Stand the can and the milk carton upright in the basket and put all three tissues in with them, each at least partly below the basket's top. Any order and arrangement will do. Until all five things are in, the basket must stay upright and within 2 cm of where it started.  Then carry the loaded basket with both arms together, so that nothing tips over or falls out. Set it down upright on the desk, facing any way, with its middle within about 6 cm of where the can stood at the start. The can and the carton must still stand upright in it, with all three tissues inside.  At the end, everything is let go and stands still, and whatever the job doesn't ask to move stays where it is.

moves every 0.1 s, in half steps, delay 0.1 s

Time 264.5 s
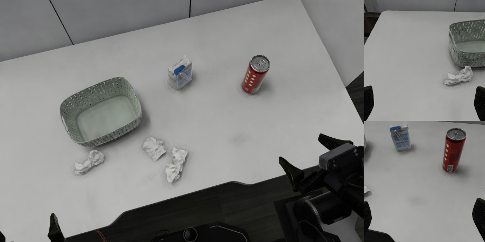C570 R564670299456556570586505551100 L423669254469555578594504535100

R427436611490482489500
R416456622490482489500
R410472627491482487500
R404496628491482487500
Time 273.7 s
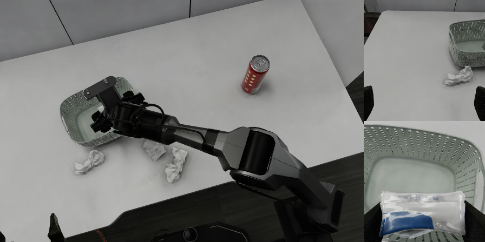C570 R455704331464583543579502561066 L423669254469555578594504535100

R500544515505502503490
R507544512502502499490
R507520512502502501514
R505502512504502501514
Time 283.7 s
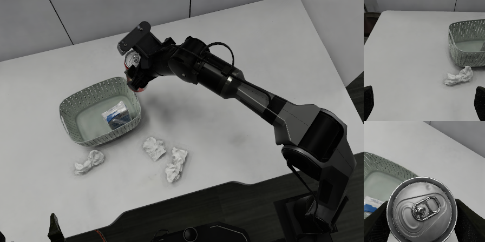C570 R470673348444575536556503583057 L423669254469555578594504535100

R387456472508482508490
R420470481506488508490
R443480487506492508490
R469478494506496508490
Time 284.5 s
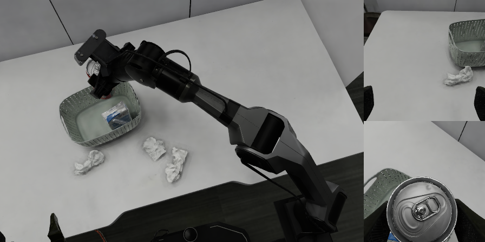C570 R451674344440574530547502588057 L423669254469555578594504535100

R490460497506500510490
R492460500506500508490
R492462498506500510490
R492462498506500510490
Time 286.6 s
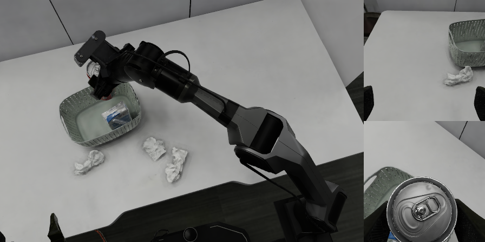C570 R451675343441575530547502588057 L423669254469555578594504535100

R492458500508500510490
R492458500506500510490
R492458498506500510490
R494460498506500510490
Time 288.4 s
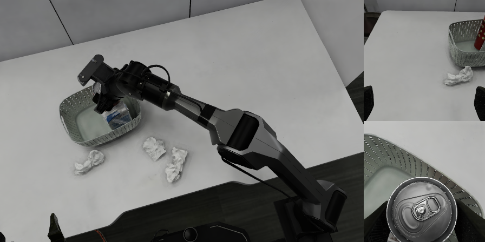C570 R447704344450583524547502588058 L423669254469555578594504535100

R498508501500500500514
R501512498
R503514497
R502514499
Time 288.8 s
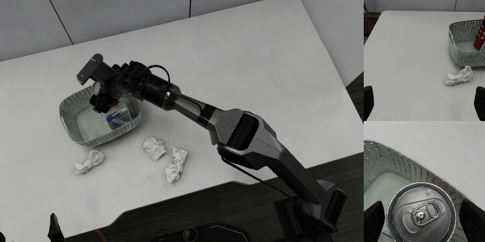C570 R446703345448582525547502588073 L423669254469555578594504535100

R503514497
R503514497
R503514497
R503514497
R503514497
R503514497
R503514497
R503514497
R503512497
R502512499
R502512499
R502512499
R503512497
R502512499
R502512499
R503512497
R502512499
R502512499
R502512499
R502512499
R503512497
R502510499
R502510499
R502508499
R502510499
R502508499
R507484498 L506504524484514506495
R511458499 L512508549466528512495
R535430501499504498500 L517514577455542515491
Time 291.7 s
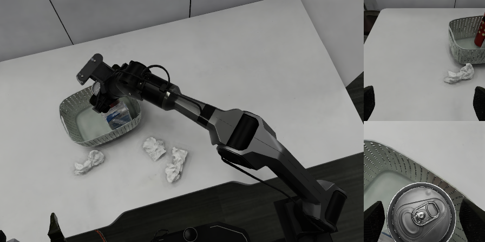C570 R446702345448582525547502588073 L423671256470559575595508532097

R559412503499506498500 L521516593453550514493
R597416507501514498500 L521528599454554510491
R629426514500522500500 L519538600454556508494
R654454520502530501500 L515552599460556504490
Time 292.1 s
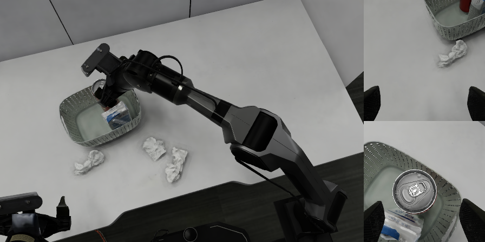C570 R456689344450583526550503587073 L426676269484579559598520500085

R663470527503532503500 L513562599463554500493
R666484528505534503500 L508580593466552497490
R667490526505536503500 L505592588467550493493
R667490524505538503500 L505592574471544492492
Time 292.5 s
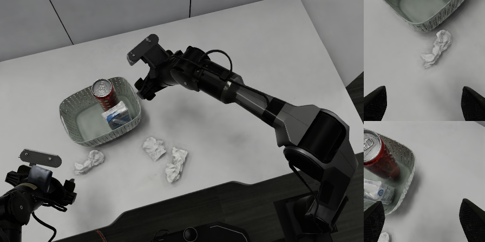C570 R484684347456583535565503576073 L428689284500592539593515466072

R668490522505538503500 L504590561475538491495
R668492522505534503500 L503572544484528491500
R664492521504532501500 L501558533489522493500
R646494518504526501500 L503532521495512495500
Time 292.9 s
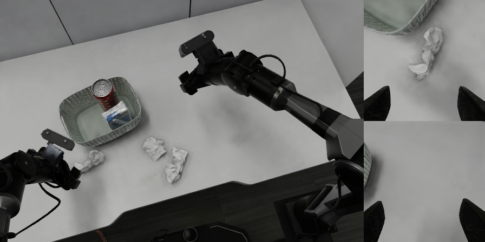C570 R512683350463581545580503560073 L429705292512597522584502445066

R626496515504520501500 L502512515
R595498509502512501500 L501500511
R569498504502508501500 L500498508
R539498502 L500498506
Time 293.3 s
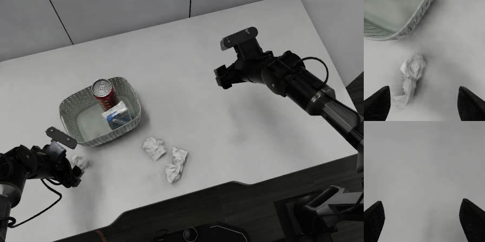C570 R532682353469581551586502550073 L429708293514597519581500442066

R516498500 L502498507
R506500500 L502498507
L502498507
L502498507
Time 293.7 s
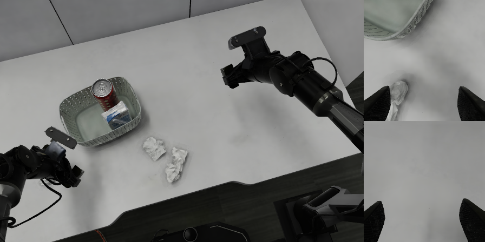C570 R535682353470580551587501549073 L429708293514597519581500442066

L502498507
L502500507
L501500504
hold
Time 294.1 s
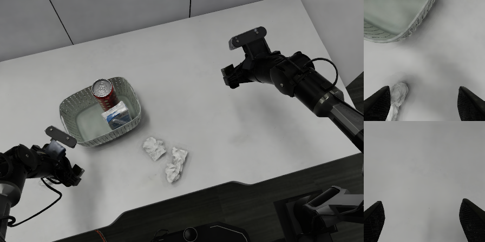C570 R536682353469580551587502550073 L429708294514597520582500442066

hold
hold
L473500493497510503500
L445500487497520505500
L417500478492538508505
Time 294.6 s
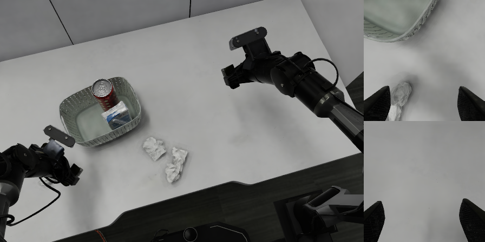C570 R536682353469580551587502550073 L426708294514597520581501441066

L403500468487550511505
L413500469487546509500
L428500468490538508500
L459502477491522504500
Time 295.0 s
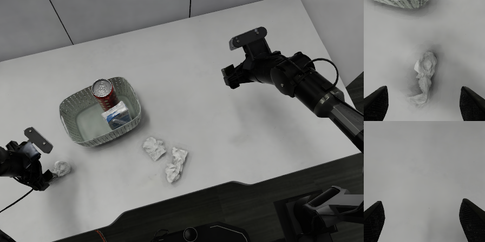C570 R536682353469580551587502550073 L412707292513598514566502425070

L484502483494512500500
L497502487494506500500
L503502488496504499500
L503502490
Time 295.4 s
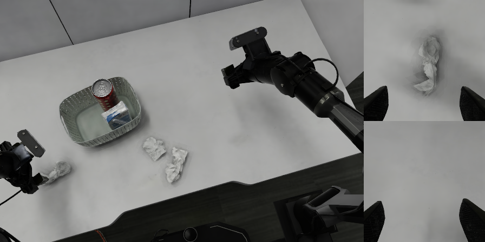C570 R536682353469580551587502550073 L408707290513598512561502421070

L503502490
L503502490
L503502490
L503502490
L503502490
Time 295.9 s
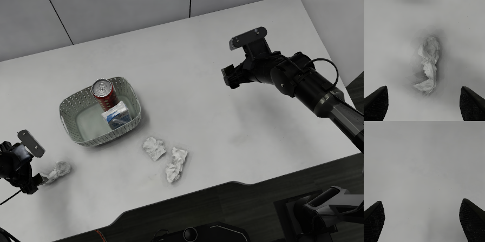C570 R536682353469580551587502550073 L408707290513598512561502420070

L502502492
L502502494
L502502494
L502502494
L501500496
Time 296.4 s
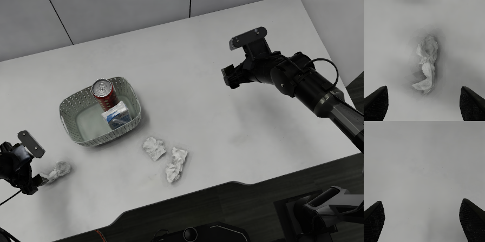C570 R536682353469580551587502550073 L408707290513598511560501420070

hold
hold
hold
hold
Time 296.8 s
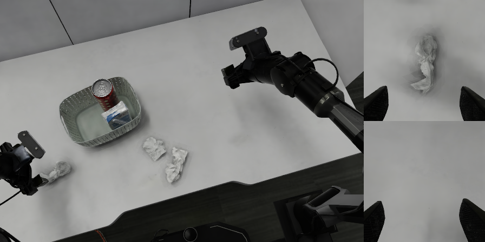C570 R536682353469580551587502550073 L408707289513599510560500420070

L506528500500500500495
L512556503500502500495
L517588507500502500492
L519604515502500501493
L518592517502498501495
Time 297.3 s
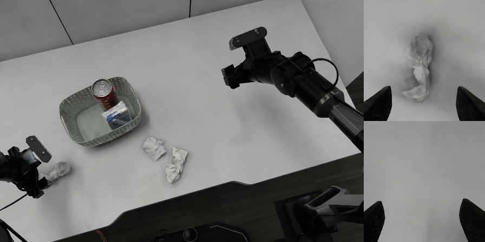C570 R536682353469580551587502550073 L410717288514599508559498419062

L512574516
L507542512504498501492
L504520509504500501495
L504506507504500501492
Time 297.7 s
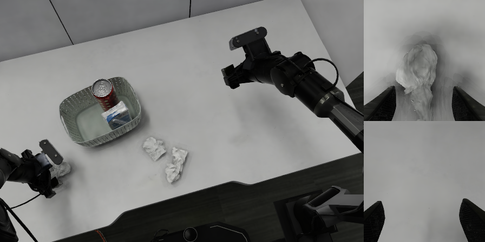C570 R536682353469580551587502550073 L411728290514599509559499419054

L505504505502498501492
L505504503502498501492
L503502503502498501492
L503502503502498501492
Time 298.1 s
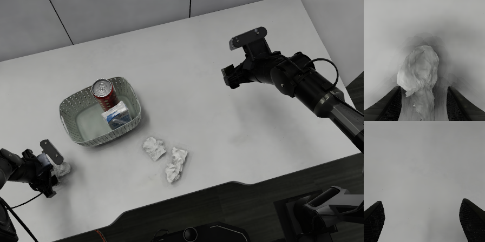C570 R536682353469580551587502550073 L411728290513599509559500419042

L503502505500498500492
L503502503501498498492
L503502503502498499492
L503502505502498501492
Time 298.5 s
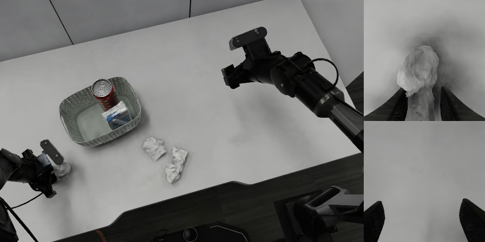C570 R536682353469580551587502550073 L411728290513599509559500419030

L503502503500498500492
L503502503500498500492
L503502503502498501492
L501502502502498501492
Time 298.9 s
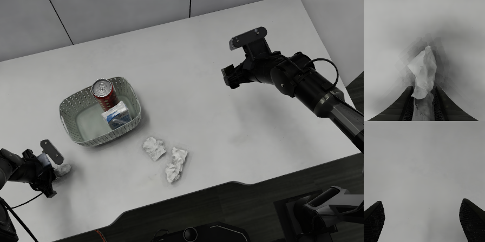C570 R536682353469580551587502550073 L411728290513599509559500419019

L501502502500500500493
L501502502500498500493
L501502502502498501495
L503502503502498501495
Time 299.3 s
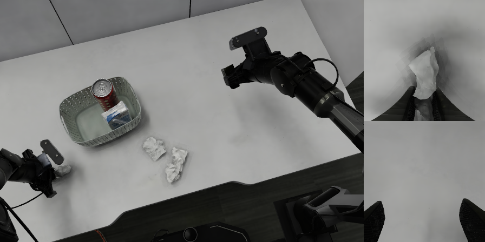C570 R536682353469580551587502550073 L411728290513599509559500419016

L503476505500500500506
L505452505
L510414517502500499500
L513386528
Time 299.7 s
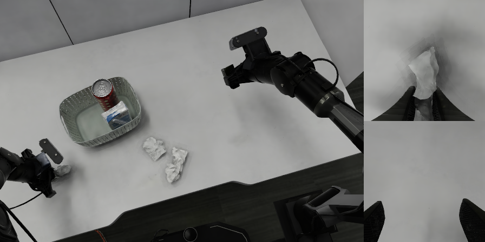C570 R536682353469580551587502550073 L412724290514599508559498419016

L530374551507502496500
L544374568508504492500
L562390593510508486500
L574404611513508483500
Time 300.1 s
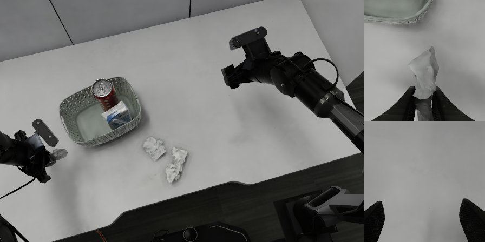C570 R536682353469580551587502550073 L416706299517598511557500418016

L583428622513508481500
L589450625511506480500
L580482612509504484500
L569506597507502488500
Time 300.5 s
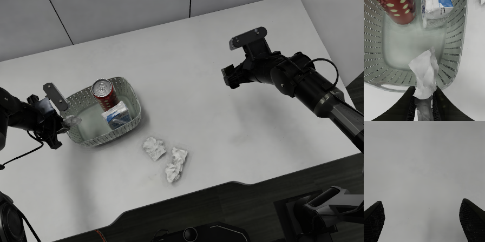C570 R536682353469580551587502550073 L428695318525596516552501415016

L549540571505500491500
L534562552503498495500
L519576538505496497500
L512584526507498498500
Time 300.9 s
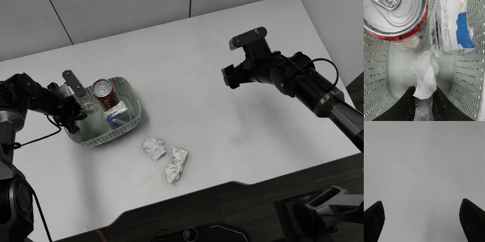C570 R536682353469580551587502550073 L435703327529595515551498414016

L509582515505498497500
L508578510
L506560510
L506548510
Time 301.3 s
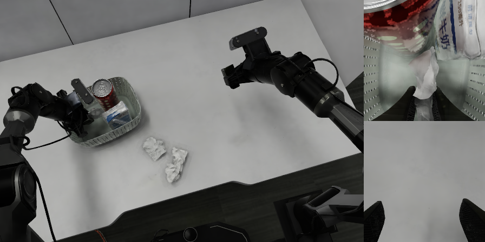C570 R536682353469580551587502550073 L435716329530594516551498414016

L506526510
L506512508
L506502508
L506500508
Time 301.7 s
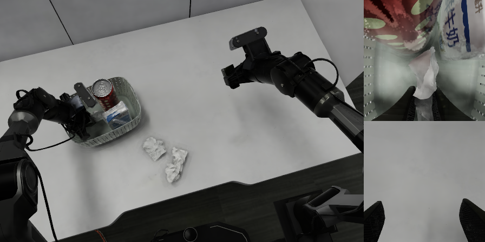C570 R536682353469580551587502550073 L435721329529594517551499414016

L507500506
L507500506
L507502506
L507502506
L507500506
L507500504
L507500506
L507500506
L507502506
L507502506
L507500506
L507500506
L507500506
L507500506
L507500506
L505500503
L503502503
hold
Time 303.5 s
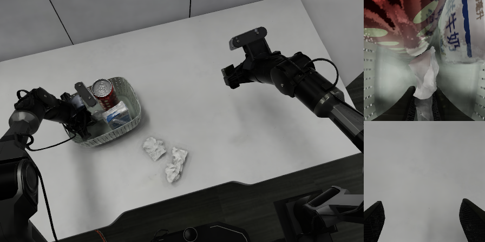C570 R536682353469580551587502550073 L436721330530594518552499415016

hold
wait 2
L500500500500500500514
L500500500500500500514
L502474499500500500508
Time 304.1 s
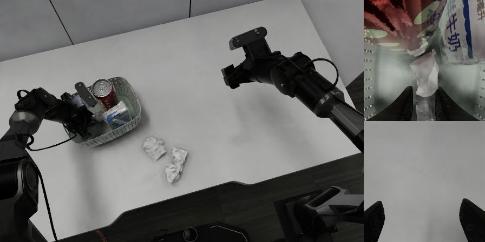C570 R536682353469580551587502550073 L436721330530594518552499415025

L503448497
L513412491
L522382487
L541378478499488502500
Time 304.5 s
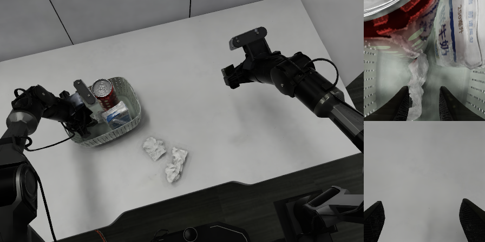C570 R536682353469580551587502550073 L438714329531594517552499415029

L556386467497474503500
L579412451493458504513
L596436437490448506513
L614468423486436507518
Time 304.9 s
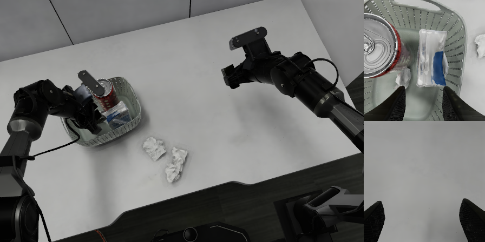C570 R536682353469580551587502550073 L449697324526594520564499423038

L623488421486428507513
L626500424488422507517
L628506424490420508512
L622516429492424508517
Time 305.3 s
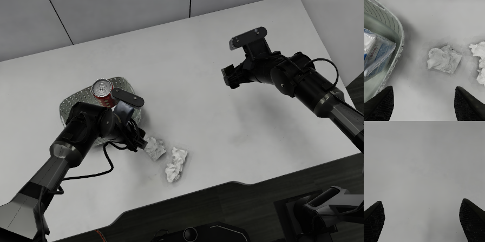C570 R536682353469580551587502550073 L471696310513598517588497452062

L618526430492430506512
L594544444494446507512
L575552460497462505507
L546550483501478502500
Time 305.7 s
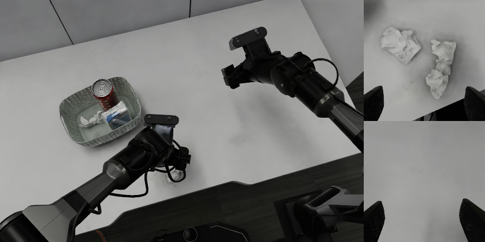C570 R536682353469580551587502550073 L490702298502599514599500485081

L527544501504488501500
L512526509506496500500
L502512509
L498502508
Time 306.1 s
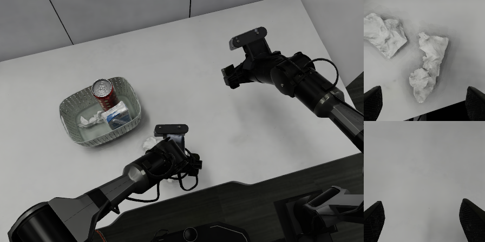C570 R536682353469580551587502550073 L495709296500599514600501492082

L498498508
L496498507
L498498506
hold
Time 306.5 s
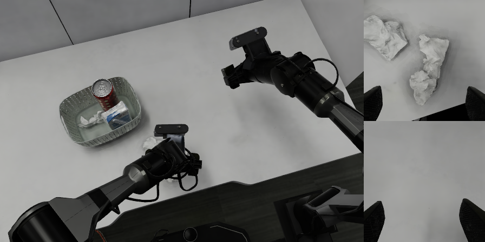C570 R536682353469580551587502550073 L495709296500599516600501492082

hold
hold
L503518503502514501495
L508536502502528501495
L511560505502546501492
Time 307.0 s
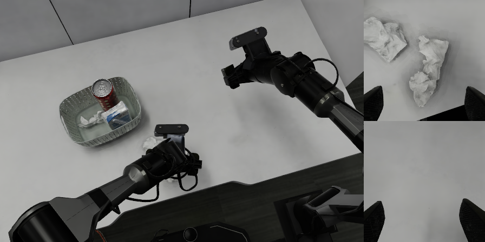C570 R536682353469580551587502550073 L495710297501599516599501489079

L511576507501556502492
L510578511500540500492
L507576512500520500493
L505560512
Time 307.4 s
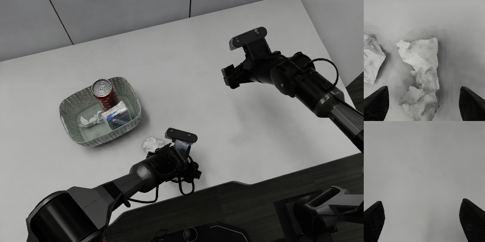C570 R536682353469580551587502550073 L497723297504599516593503463068

L504546509
L500526506501498498492
L498512506501498498495
L497504505500498500492
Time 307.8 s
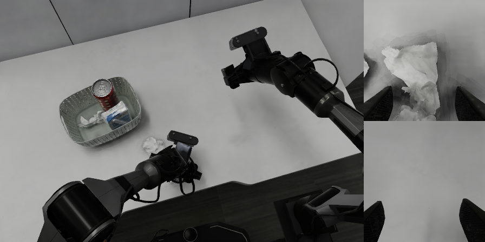C570 R536682353469580551587502550073 L498730298505599515592502462060

L495500505500498500492
L495500505500498500492
L495500505500498500492
L497500503500498500492
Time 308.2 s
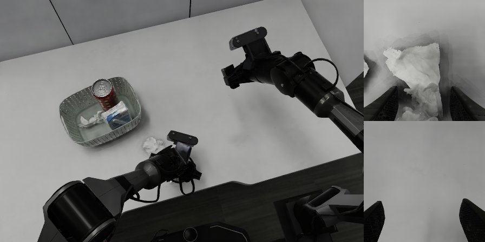C570 R536682353469580551587502550073 L498730298505599515593501462049

L497500503500500500492
L497500503500500500492
L497500503500500500492
L497500503500500500492
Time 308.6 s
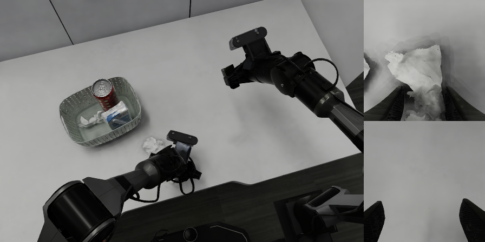C570 R536682353469580551587502550073 L498730298505599515593501462039

L498500501500500500492
L498500501500500500492
L498500501500500500495
L498500501500498500506
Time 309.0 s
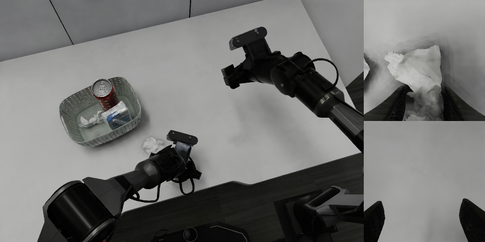C570 R536682353469580551587502550073 L498730298505599516593501462036

L495474503503498497500
L493450504508500492500
L478414513513500489500
L466390520513500489500
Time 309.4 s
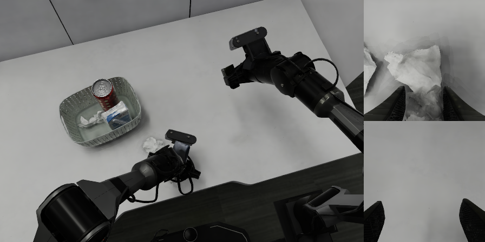C570 R536682353469580551587502550073 L497726298507598518593500463036

L437380533512498493500
L415378539509498496500
L394390548508496500500
L388396555508496500500
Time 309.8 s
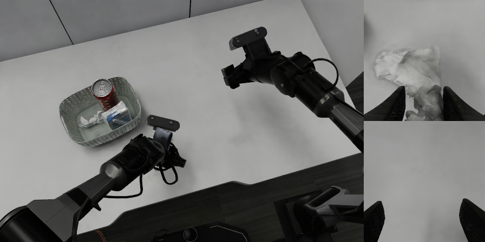C570 R536682353469580551587502550073 L487707305510596525593500463036

L382402562506496502500
L379408565505498503500
L377410565501498504500
L378412563498500506500
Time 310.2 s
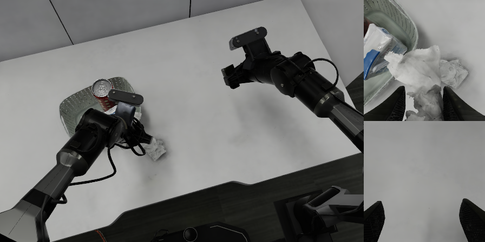C570 R536682353469580551587502550073 L466693316507596528594503467036

L381426559495500505500
L386446556492500506500
L400486548486500505500
L414514543484500504500
